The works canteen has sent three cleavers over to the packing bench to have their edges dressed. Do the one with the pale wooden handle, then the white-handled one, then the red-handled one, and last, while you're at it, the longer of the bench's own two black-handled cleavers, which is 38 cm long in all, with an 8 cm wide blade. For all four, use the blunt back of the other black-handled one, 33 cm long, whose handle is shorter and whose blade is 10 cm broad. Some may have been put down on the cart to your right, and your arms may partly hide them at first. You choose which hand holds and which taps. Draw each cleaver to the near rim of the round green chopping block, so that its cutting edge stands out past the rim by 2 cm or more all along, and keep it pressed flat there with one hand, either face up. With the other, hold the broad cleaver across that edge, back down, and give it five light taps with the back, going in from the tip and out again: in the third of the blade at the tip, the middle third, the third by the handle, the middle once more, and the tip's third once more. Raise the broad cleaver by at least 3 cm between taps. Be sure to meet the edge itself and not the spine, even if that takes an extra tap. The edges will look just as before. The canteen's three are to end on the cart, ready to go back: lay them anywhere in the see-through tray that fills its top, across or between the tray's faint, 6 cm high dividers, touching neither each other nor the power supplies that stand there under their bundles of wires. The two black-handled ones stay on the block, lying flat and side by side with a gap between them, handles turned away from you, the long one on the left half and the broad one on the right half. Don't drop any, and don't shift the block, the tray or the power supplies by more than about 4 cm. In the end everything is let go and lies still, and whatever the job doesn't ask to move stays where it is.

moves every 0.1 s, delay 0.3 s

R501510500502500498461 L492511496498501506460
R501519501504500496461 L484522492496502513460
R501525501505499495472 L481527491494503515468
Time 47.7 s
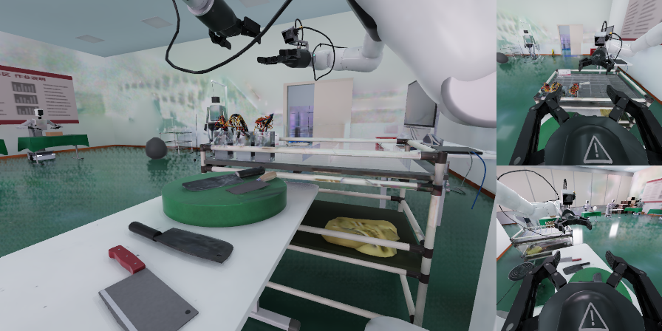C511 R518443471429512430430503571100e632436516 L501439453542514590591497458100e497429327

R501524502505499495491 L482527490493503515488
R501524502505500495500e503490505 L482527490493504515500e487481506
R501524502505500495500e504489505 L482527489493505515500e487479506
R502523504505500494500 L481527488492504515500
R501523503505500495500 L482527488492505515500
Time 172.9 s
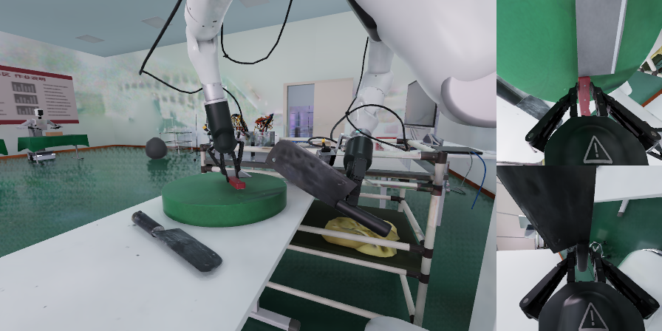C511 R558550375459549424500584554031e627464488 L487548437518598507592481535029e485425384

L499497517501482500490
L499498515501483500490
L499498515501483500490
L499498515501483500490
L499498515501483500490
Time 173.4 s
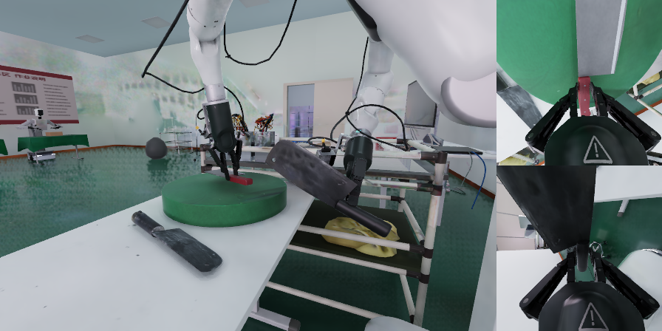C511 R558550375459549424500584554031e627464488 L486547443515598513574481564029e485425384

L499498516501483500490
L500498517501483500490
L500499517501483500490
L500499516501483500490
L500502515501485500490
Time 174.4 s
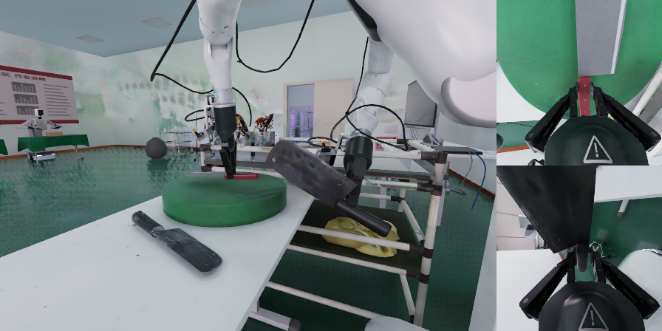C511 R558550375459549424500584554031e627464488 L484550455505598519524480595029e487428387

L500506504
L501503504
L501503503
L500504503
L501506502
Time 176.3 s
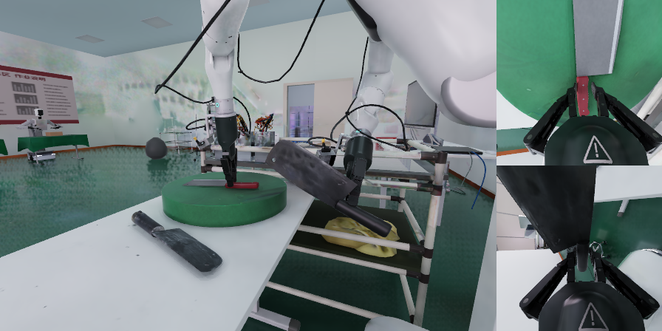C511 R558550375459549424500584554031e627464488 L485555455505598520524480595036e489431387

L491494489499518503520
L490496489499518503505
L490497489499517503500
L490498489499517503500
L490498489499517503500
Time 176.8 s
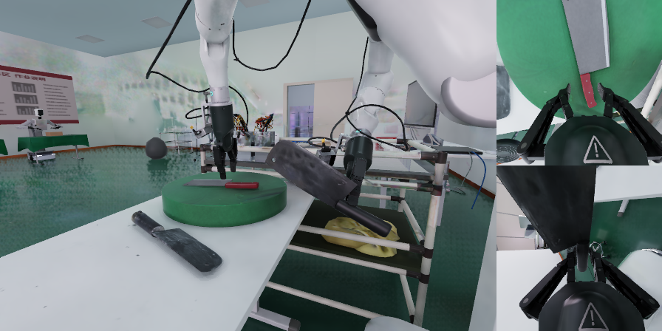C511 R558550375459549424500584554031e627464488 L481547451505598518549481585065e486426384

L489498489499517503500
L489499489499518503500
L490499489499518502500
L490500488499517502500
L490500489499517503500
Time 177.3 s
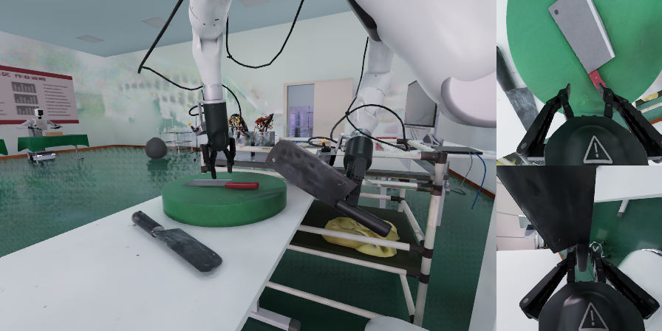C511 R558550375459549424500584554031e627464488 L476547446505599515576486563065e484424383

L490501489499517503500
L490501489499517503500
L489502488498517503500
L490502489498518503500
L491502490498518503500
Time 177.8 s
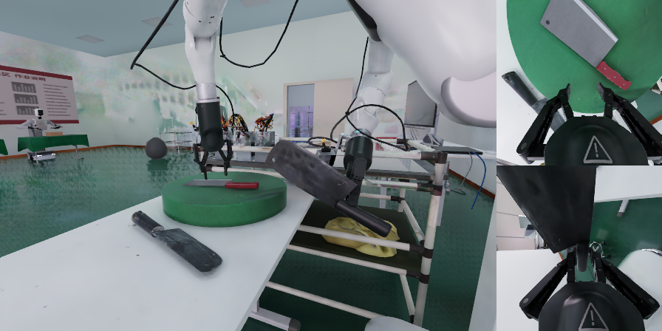C511 R558550375459549424500584554031e627464488 L471547440505599512594491534065e484423383

L492502490498518503500
L491503490498518503500
L490503490498518503500
L490503490498518503500
L490502491499518503500
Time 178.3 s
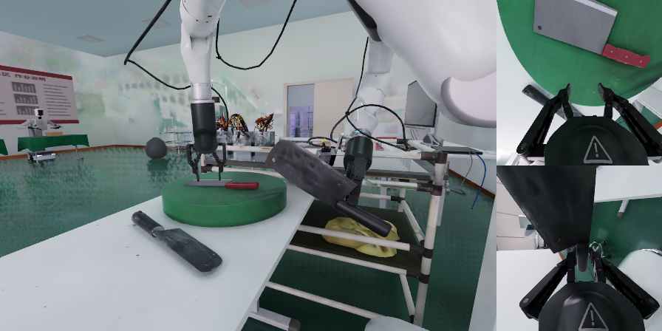C511 R558550375459549424500584554031e627464488 L467548434503600507600497500065e484422383

L490502491499518503500
L489503489498518503500
L490503489498518503500
L489503489498517503500
L490503489498517503500
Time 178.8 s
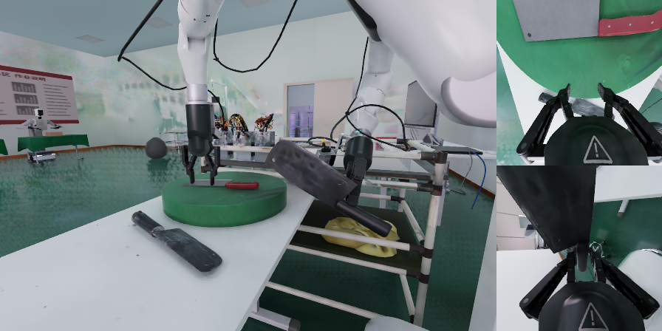C511 R558550375459549424500584554031e627464488 L463550429499600503594502466065e483422382

L490502490499518503500
L490502489499518503500
L490503488498518503500
L491503488498518503500
L491502489499518503500
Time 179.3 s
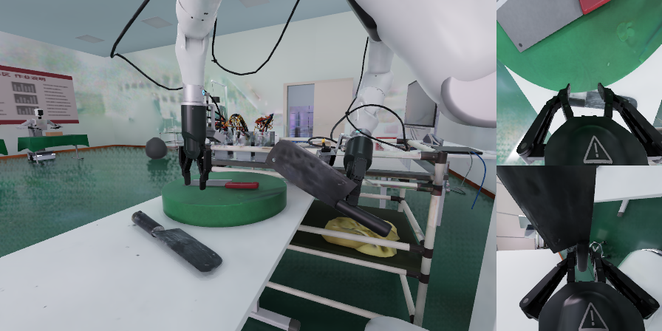C511 R558550375459549424500584554031e627464488 L458550424495600502577505436065e482421379

L491502488499518503500
L491502488499518503500
L491502488499518503500
L490501488499518503500
L490501488499518503500
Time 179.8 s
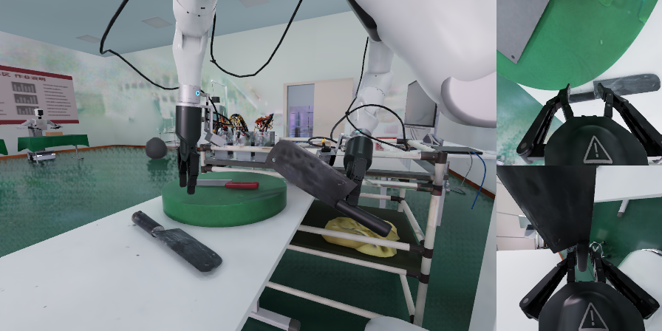C511 R558550375459549424500584554031e627464488 L453551418490599502550507414065e481421373

L490502489500518503500
L491502488500518503500
L491502488499518503500
L491503489500518503500
L491503489500518503500e502503480
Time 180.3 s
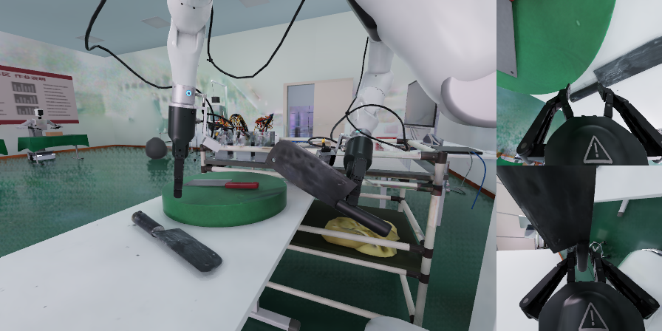C511 R558550375459549424500584554031e627464488 L448552412485599505517508402065e481420364

L491503487500517503500
L491503489500517503500
L491503489500518503500
L492504489501517503500
L491505488501516503500
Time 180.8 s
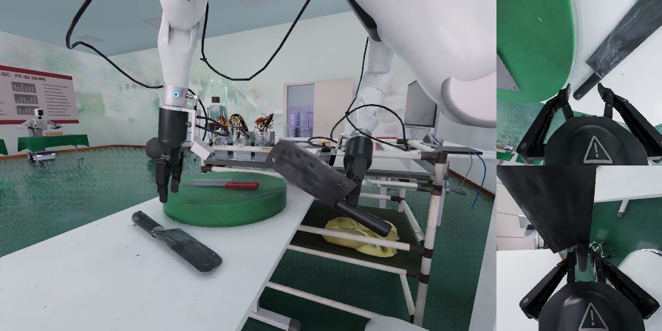C511 R558550375459549424500584554031e627464488 L443553406482598510481507402065e482420355

L491505488500517504500
L491504491501515503500
L493503492501513502500
L494502492501509502500
L497502496500504501500
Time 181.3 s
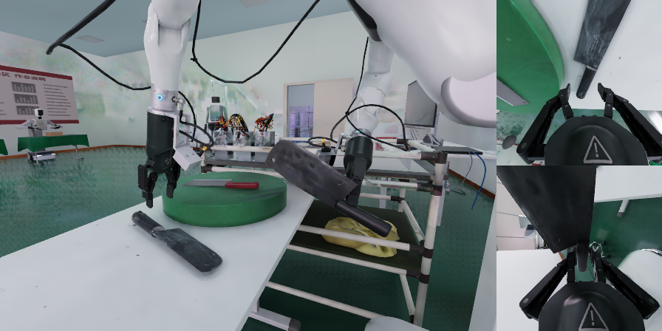C511 R558550375459549424500584554031e627464488 L439555401481597517449505414065e483420348

L497502496500504501500
L497502497500508502500
L496503495500508502500
L495503494500508502500
L497502497501504501500
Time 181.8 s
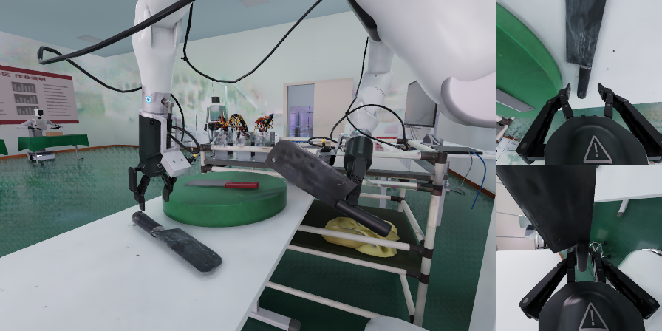C511 R558550375459549424500584554031e627464488 L436556398480596520437503423065e484421345

hold
hold
hold
hold
hold
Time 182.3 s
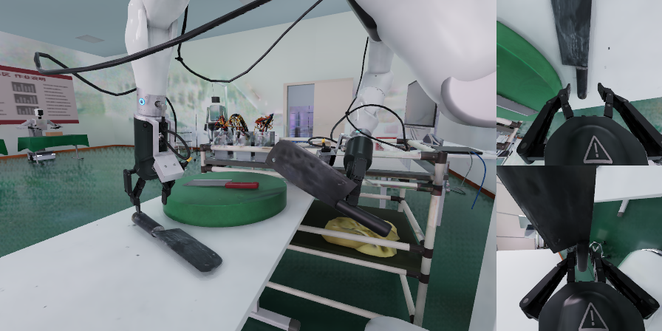C511 R558550375459549424500584554031e627464488 L435556397480595522431502428065e486423345

hold
L498512504501500499500
L497524508502500498500
L500530511502499498500
L502530511
L502526508501499499480
L502522507501499499480
L502515506501499499486
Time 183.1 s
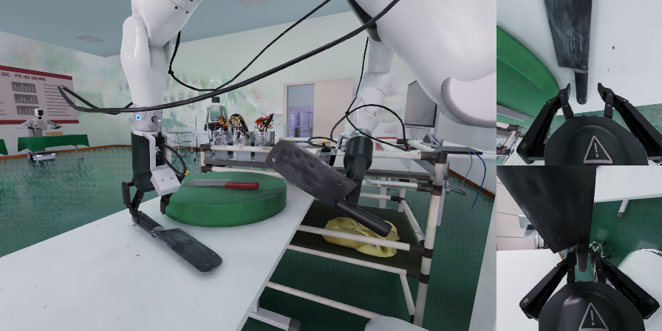C511 R558550375459549424500584554031e627464488 L433567399481595524431504428065e487431352

L504509506
L502504503
L502502502
L502501502500500499460
L502501503500500499460
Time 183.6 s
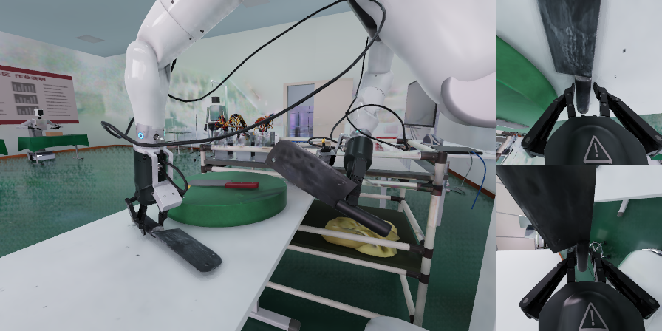C511 R558550375459549424500584554031e627464488 L433574400481595524431505428045e490438361

L501500502500500500462
L501500502500500500462
L501500501500501500462
L501499501
L501497501
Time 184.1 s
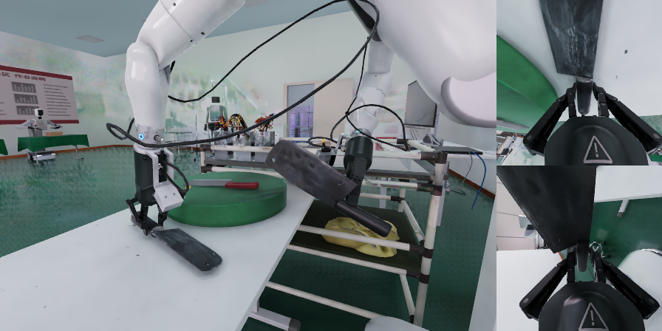C511 R558550375459549424500584554031e627464488 L433574400482595524431505427038e490438362

L500492501
L497488500
L493482500
L492478501
L493476501
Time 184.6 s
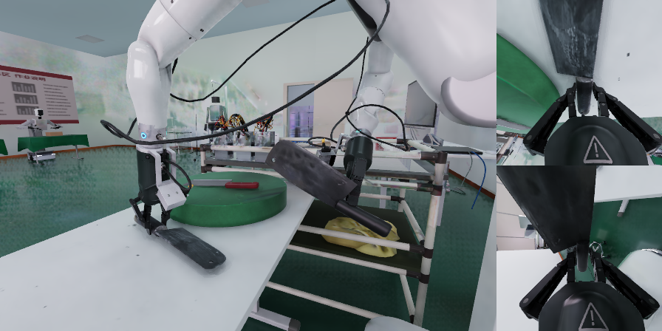C511 R558550375459549423500584554031e627464488 L436573400484596524431506428038e489436359

L492476501
L492484501
L494492501
L497497501
L496497502
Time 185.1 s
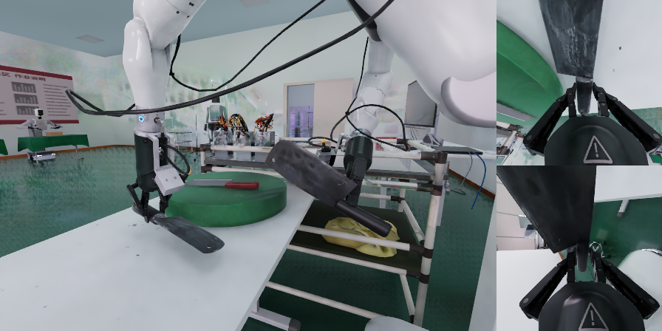C511 R558550375459549423500584554031e627464488 L434564401483596524431506428038e487430352

L495496502
L496496502
L496497502
L497499501
L498499501
L500499503
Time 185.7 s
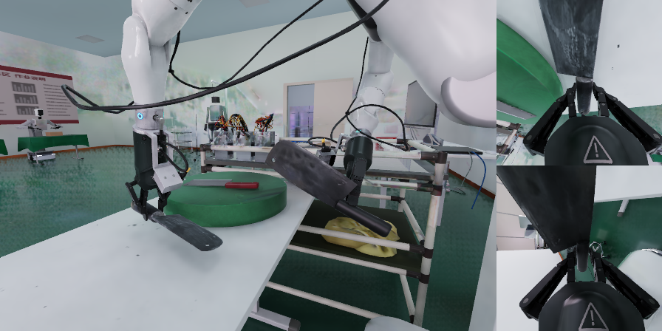C511 R558550375459549423500584554031e627464488 L434563400482595524431506428038e486429351

L500499502
hold
hold
hold
L505496499500502501490
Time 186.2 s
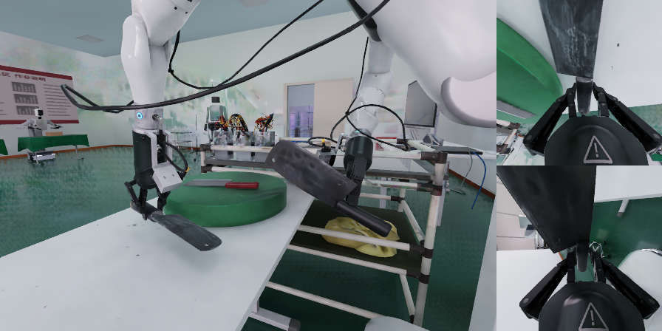C511 R558550375459549423500584554031e627464488 L434563401482595524431506428038e486428349

L510491497501504501490
L517487494501509501490
L519485490501510502490
L524484492502511502490
L527484494502512501490
L530486497502514501490
L531488501502514501490
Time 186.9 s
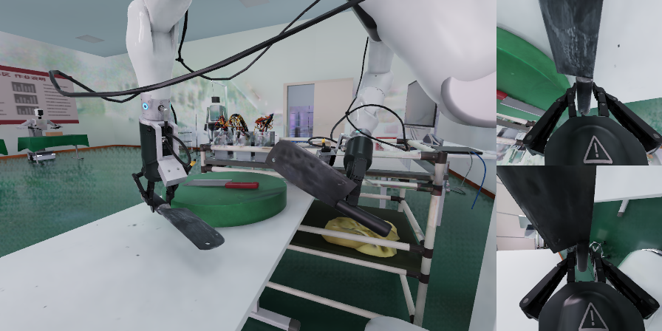C511 R558550375459549423500584554031e627464488 L442556400483594530421506439038e488423339

L531490507502513500490
L530491512503514499490
L531494516503514499490
L532497517502513498490
L532498520501514498490
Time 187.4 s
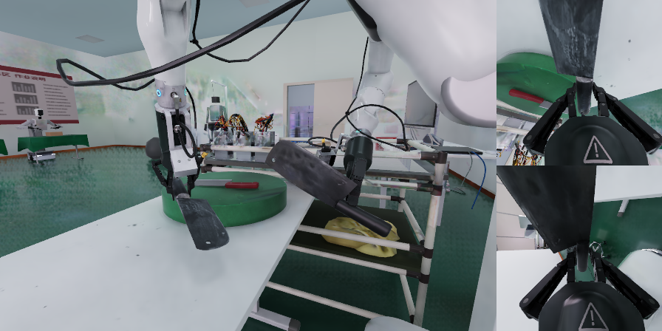C511 R558550375459549423500584554031e627464488 L457549403491592538407506463038e490418330

L530498523501513498490
L529496526500514498490
L528496525499514498490
L528496526498515499490
L528495524497515499490
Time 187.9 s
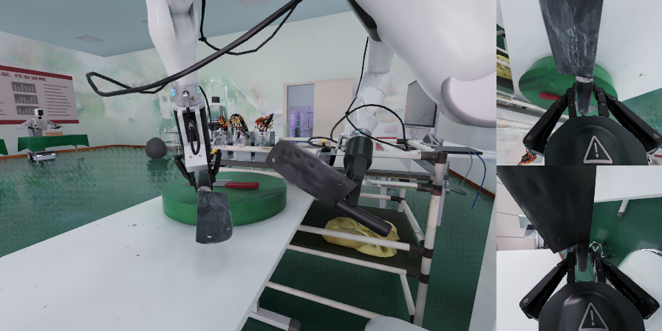C511 R558550375459549423500584554031e627464488 L471548413503592540401509486038e488419334

L529492523495515499490
L529491522493516499490
L531490520492516500490
L532491518492514500490
L533494515494514500490e497502539
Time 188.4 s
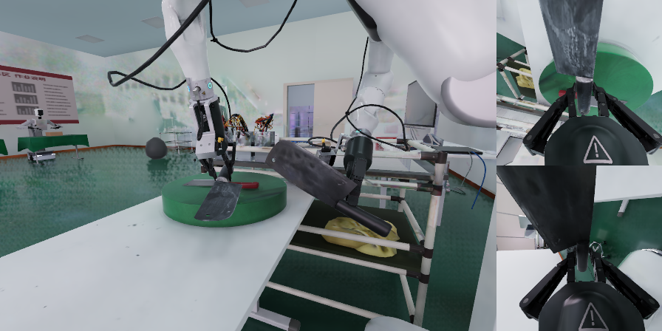C511 R558550375459549423500584554031e627464488 L484544426514594531401511511038e483419349

L534497514495513500490e501505535
L534500514496511499490
L535502516498510499490
L533504515499509499490
L534506514500509499490
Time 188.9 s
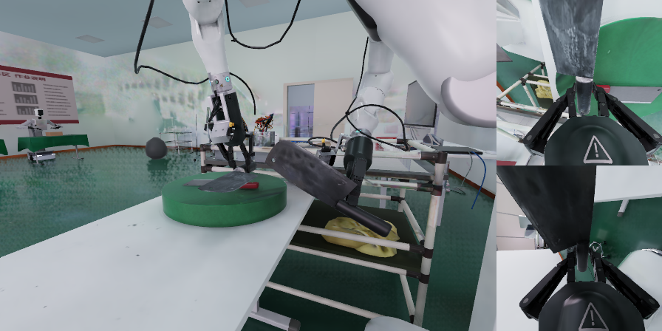C511 R558550375459549423500584554031e627464488 L499541435519597518406513532038e481419368

L534508514500508499490
L534509514501508498490
L534509515502508498490
L533510515501507498490
L534510515501507498490
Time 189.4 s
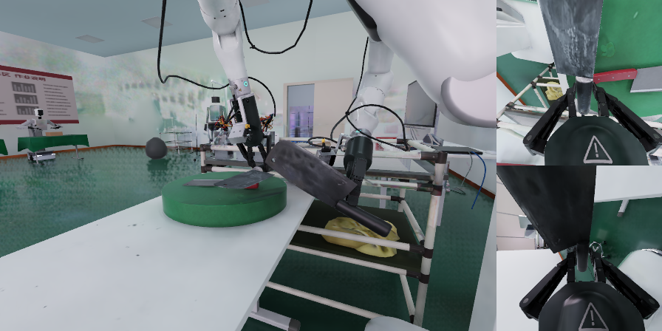C511 R558550375459549423500584554031e627464488 L514543444523596516412513545038e483423380

L533509515502507498490
L521506508501505499490
L516509505501503499490
L515513505501503499490e510514505
L518512504501504499490
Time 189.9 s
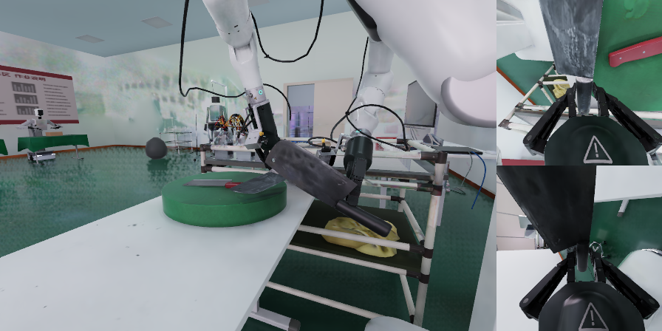C511 R558550375459549423500584554031e627464488 L528547452527595517417514555038e488428388

L513511502
L506511501
L504511498
L505510498
L506509499
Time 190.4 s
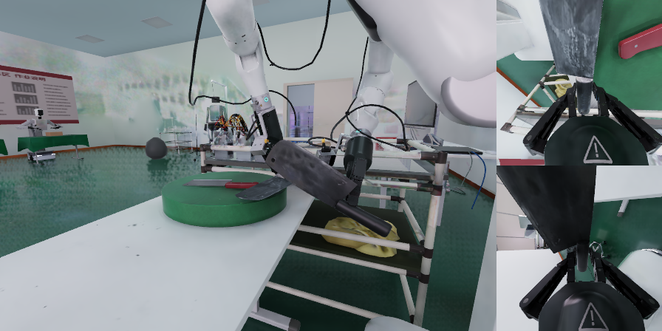C511 R558550375459549423500584554031e627464488 L532552455527595517419513558038e491432391

L505506498
L505506498
L504508498
L505507498
L505503497
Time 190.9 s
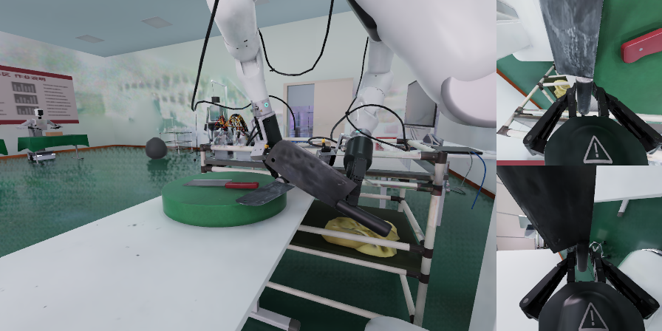C511 R558550375459549423500584554031e627464488 L532556455527595517419513558038e492434391

L505502497
L505502497
L505502497
L505502497
L504502497
L504502497
L503502497
L503502497
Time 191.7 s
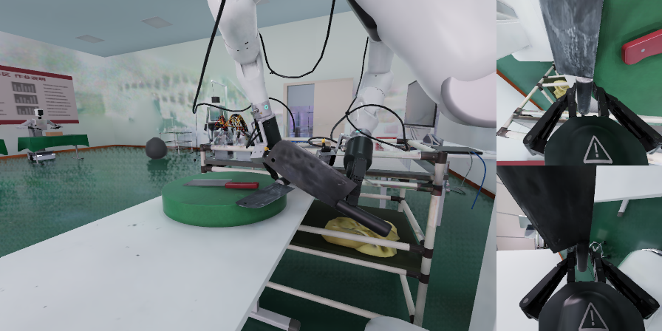C511 R558550375459549423500584554031e626464487 L532557455528595518420513558039e493435391

R488505500497501496490 L502502497
R477511499494503493490 L502502497
R468512498494505493490 L502501497
R471509493494505492490 L502501497
R482512493496502495490 L502502497
R490515496 L502502497
R496514497 L502501497
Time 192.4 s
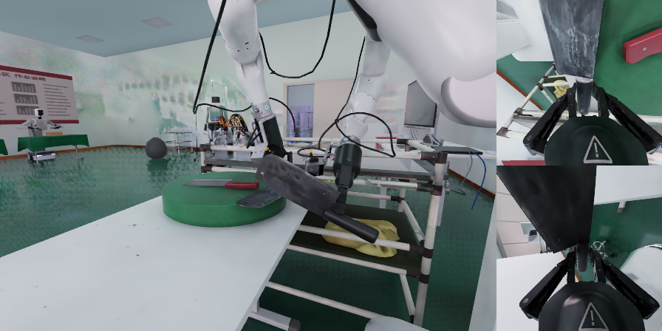C511 R549556374460549422514587547031e618467483 L532557455528594518420513558039e493435391

R496505496 L502501497
R496501496 L501501497
R497501498 L501501497
R499503499 L501501497
R498503499499501499490 L501501497
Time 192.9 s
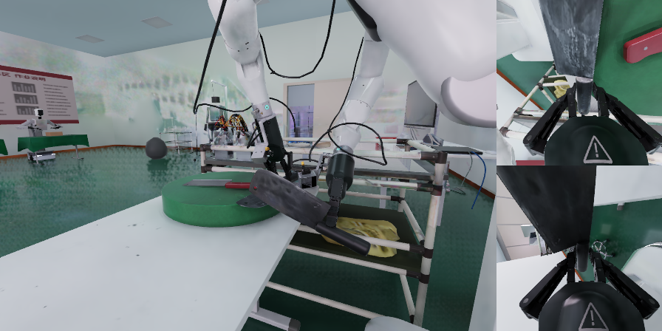C511 R547562374461548422515587547031e613469477 L533557455528594518420513558039e493435391

R498503498 L501501497
R498502498 L500501497
R498502498 L500501497
R498503498 L500501497
R497503499498501499490 L500501497
